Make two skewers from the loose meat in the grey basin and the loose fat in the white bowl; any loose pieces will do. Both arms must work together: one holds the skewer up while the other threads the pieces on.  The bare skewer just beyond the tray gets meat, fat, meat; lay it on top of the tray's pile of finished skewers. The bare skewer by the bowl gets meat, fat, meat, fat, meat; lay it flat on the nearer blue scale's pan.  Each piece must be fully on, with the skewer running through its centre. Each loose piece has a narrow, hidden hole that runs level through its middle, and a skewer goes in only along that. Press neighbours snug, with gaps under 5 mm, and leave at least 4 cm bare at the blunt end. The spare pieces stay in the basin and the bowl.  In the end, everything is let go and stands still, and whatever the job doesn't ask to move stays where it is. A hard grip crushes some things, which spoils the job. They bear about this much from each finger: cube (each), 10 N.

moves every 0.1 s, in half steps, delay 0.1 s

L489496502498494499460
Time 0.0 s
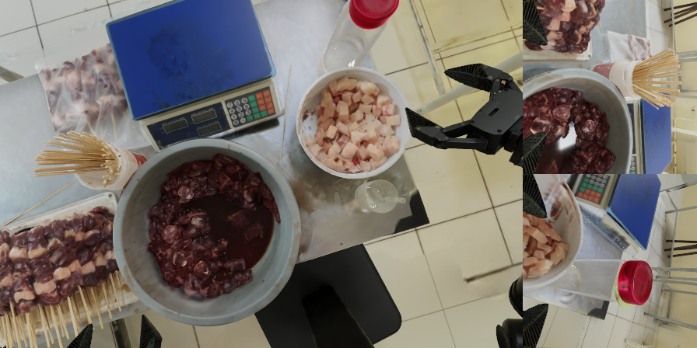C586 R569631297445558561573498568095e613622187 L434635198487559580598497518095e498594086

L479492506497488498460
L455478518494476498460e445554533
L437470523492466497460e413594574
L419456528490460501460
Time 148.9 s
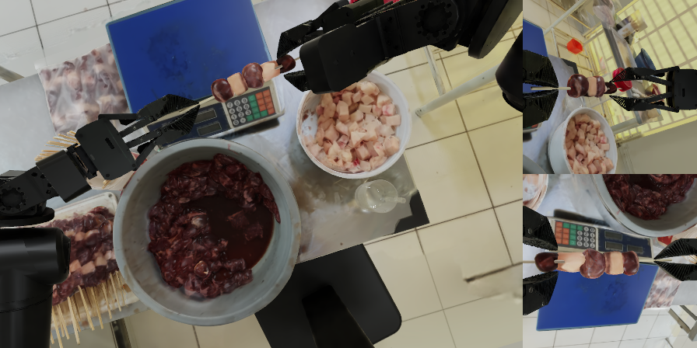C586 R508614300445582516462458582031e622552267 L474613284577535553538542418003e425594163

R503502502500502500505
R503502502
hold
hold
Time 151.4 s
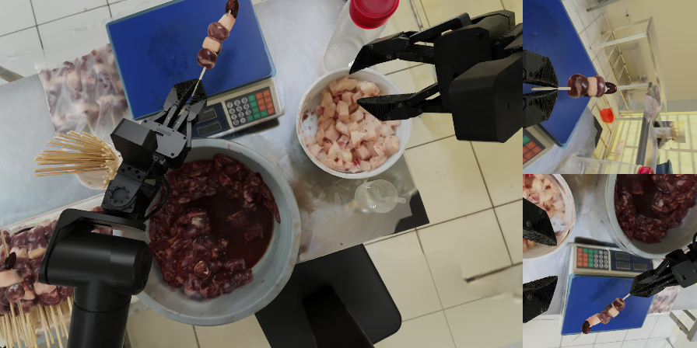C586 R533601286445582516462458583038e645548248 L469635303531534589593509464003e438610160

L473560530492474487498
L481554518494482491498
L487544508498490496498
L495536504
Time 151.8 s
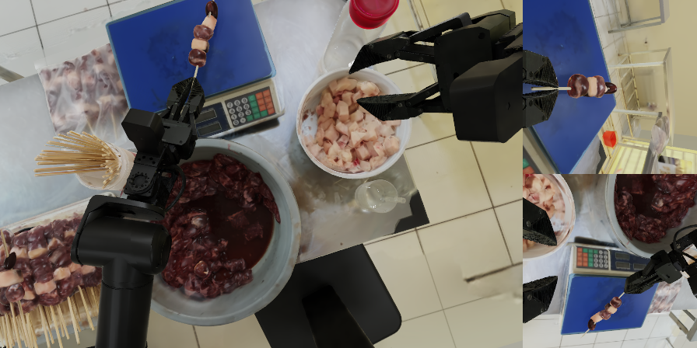C586 R533601286445582517462458583038e645548248 L464646308519537591598501480003e445614164

L498530499
L502524497
L501512498
L503508499
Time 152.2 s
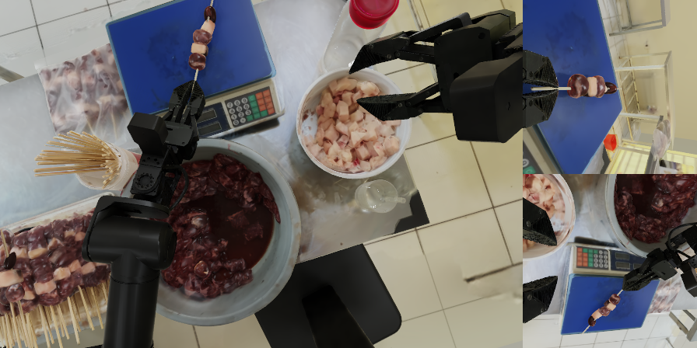C586 R533601286445582516462458583038e645548248 L463651308517537591598501481003e447616164

L503504499500500500523e510506499
L503502499500500500523
L501502498498500499518
L498502499500500500507
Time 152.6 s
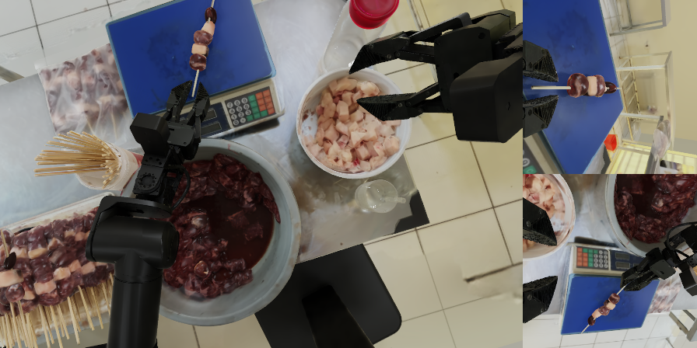C586 R533601286445582516462458583038e645548248 L463652308517537591598500481020e448616164

hold
hold
L499504497
hold
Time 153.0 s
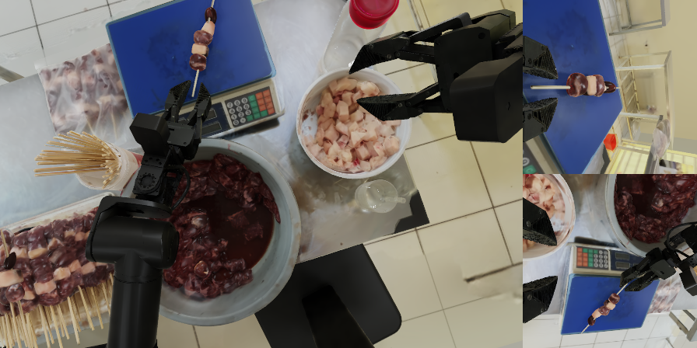C586 R533601286445582516462458583038e645548248 L463652308518537591598500481024e448616164

hold
hold
L498498492
L497496483
L493494467
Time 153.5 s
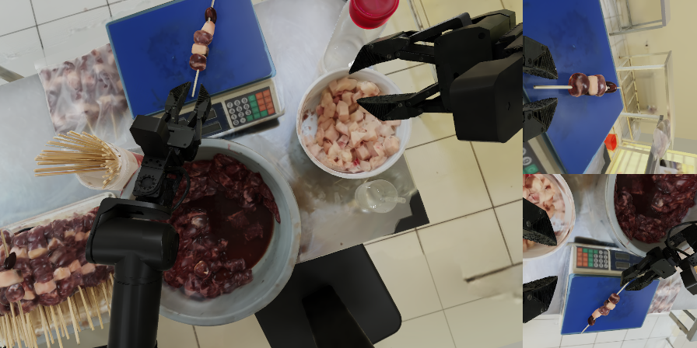C586 R533601286445582516462458583038e645548248 L463652307518537591598501481024e448616162

L490492453
L492486447
L493480445
L500456450
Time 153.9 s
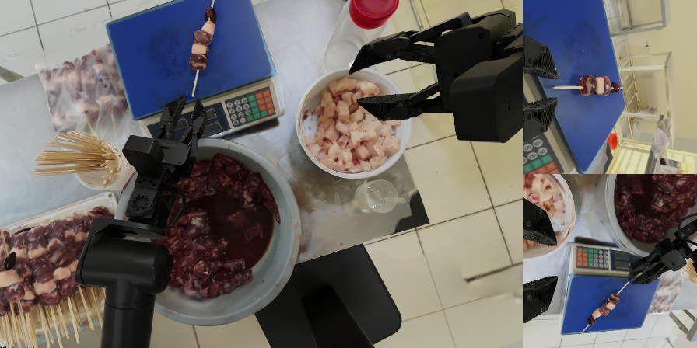C586 R533601286445582516462458583038e645548248 L462649298517537591598501481024e445616154

L505438453
L510422459
L511422462
L509440472e497496483
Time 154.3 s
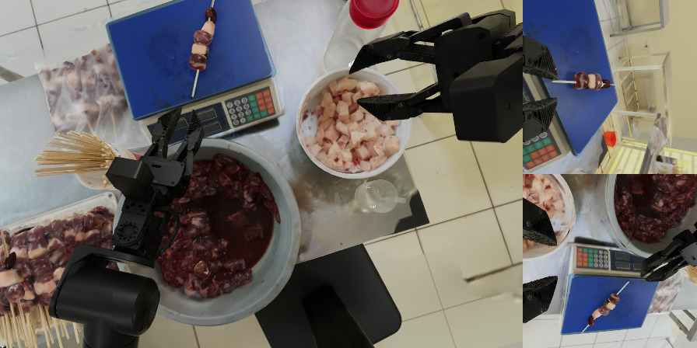C586 R533601286445582516462458583038e645548248 L463637289517537591598500481024e441613146

L505458482e504502491
L504480491
L501492498
hold
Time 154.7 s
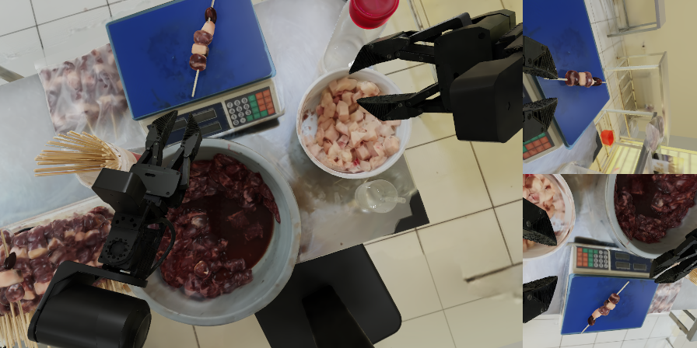C586 R533601286445582516462458583038e645548248 L464629285517537591598501481024e440613144

hold
hold
hold
hold
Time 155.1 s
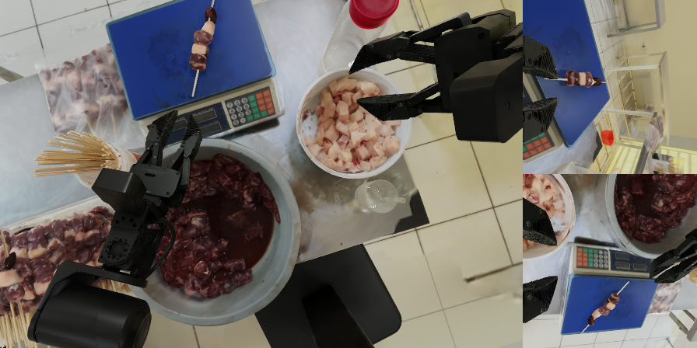C586 R533601286445582516462458583038e645548248 L464629285517537591598501481024e440613144

hold
hold
hold
hold
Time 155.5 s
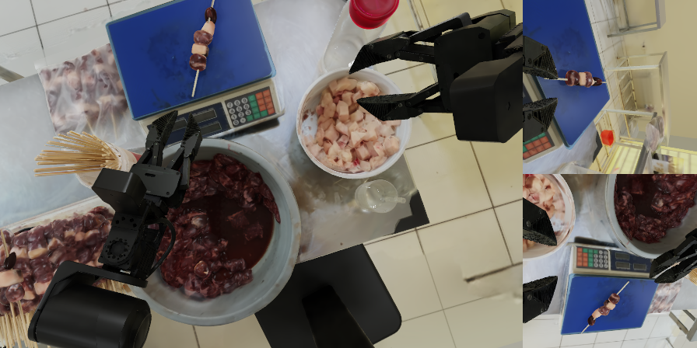C586 R533601286445582516462458583038e645548248 L464630285517537591598501481024e440613144

hold
hold
hold
hold
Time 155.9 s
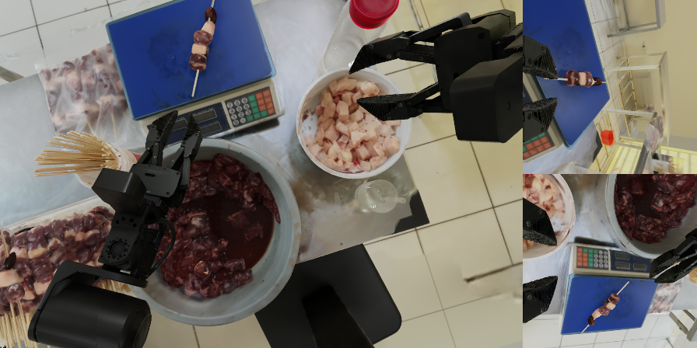C586 R533601286445582516462458583038e645548248 L464630285517537591598501481024e440613144

done
